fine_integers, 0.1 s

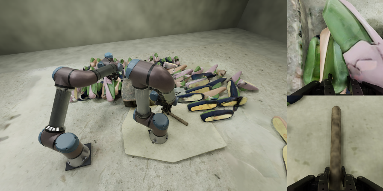R 196 -474 -59, -36 -24 -90, -52 85 -2, 29. L 706 -23 20, 0 0 -100, 24 97 0, 32. Camera -480 -52 890, 70 -19 -69, -26 -97 0
19575,-47448,-5890,7293,-26060,1901,2869,70566,-2330,2029,-3809,-31163,-6,3151

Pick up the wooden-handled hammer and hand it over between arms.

19582,-47451,-2964,7292,-26060,1895,39,71366,-3149,4042,-3801,-31173,-30,18
